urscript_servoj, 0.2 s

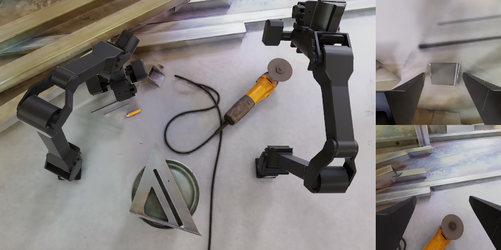R joints 0 71 74 -44 1 -1, 356 -313 281, 76 -2 -65, 0 -100 2, 86. L joints -28 102 59 -43 -4 132, 287 176 13, 11 3 -99, -35 94 -1, 63. Camera -115 53 966, 26 -11 -96, -2 -99 11
servoj([-0.0037, 1.2347, 1.2976, -0.7679, 0.0132, -0.0164]) # right
rq_move(0) # right
servoj([-0.4831, 1.7730, 1.0378, -0.7505, -0.0765, 2.3064]) # left
rq_move(68) # left

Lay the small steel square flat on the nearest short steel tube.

servoj([-0.4805, 1.7793, 1.0369, -0.7545, -0.0759, 2.3078]) # left
rq_move(187) # left
